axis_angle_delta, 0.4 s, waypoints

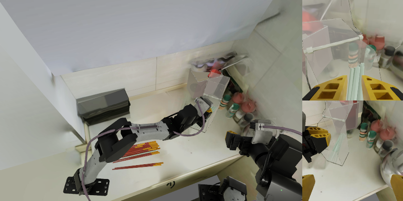R 175 -325 280, 84 0 -54, -1 -100 -1, 94. L 346 -234 183, 63 -76 -18, -76 -64 3, 16. Camera -98 12 875, 56 3 -83, 6 -100 0

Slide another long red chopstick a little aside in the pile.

right position: 0.0 0.0 0.0
left position: -4.4 6.3 2.4; rotation: 0.84 0.39 -0.38 3.9; gripper: 1.6
